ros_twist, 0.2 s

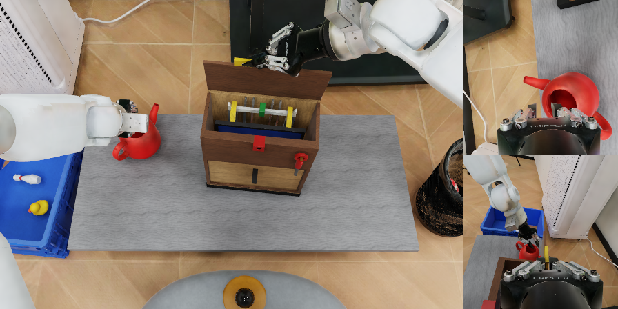R 579 -1 597, 23 76 -61, 97 -13 20, 7. L 644 279 277, 52 -5 -85, -85 8 -53, 27. Camera 84 27 1233, 43 0 -90, 0 -100 0

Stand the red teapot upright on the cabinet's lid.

right_twist: {linear: {x: -0.088, y: 0.010, z: -0.026}, angular: {x: -0.08, y: -0.69, z: 0.00}}
right_gripper: {position: 0.005}
left_twist: {linear: {x: 0.016, y: -0.004, z: -0.024}, angular: {x: 0.00, y: 0.00, z: 0.00}}
left_gripper: {position: 0.027}
